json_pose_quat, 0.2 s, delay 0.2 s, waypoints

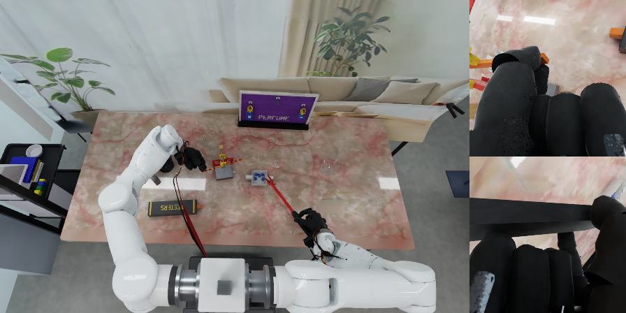R 293 -300 88, 47 84 -27, -57 53 64, 24, tips 1 -136 190, 10 -163 184, -26 -133 97, -14 -131 88, 7 -125 77. L 480 111 172, -63 -74 -24, 23 11 -97, 6, tips -31 142 187, -29 142 179, -41 124 94, -31 125 85, -12 122 85. Camera -35 -34 1326, 45 1 -89, 2 -100 0
{"right": {"position": [0.293, -0.300, 0.088], "rotation": [0.379, -0.133, 0.787, 0.468], "gripper": 0.024, "thumb": [0.001, -0.136, 0.190], "index": [0.010, -0.163, 0.184], "middle": [-0.026, -0.133, 0.097], "ring": [-0.014, -0.131, 0.088], "little": [0.007, -0.125, 0.077]}, "left": {"position": [0.480, 0.111, 0.172], "rotation": [0.187, -0.309, -0.723, 0.589], "gripper": 0.006, "thumb": [-0.031, 0.142, 0.187], "index": [-0.029, 0.142, 0.179], "middle": [-0.041, 0.124, 0.094], "ring": [-0.031, 0.125, 0.085], "little": [-0.012, 0.122, 0.085]}}

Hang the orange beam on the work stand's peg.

{"right": {"position": [0.278, -0.407, 0.059], "rotation": [0.386, -0.420, 0.761, 0.309], "gripper": 0.000, "thumb": [0.000, -0.136, 0.190], "index": [0.010, -0.164, 0.184]}, "left": {"rotation": [0.189, -0.306, -0.722, 0.591], "gripper": 0.025, "thumb": [-0.040, 0.135, 0.191], "index": [-0.032, 0.149, 0.183]}}
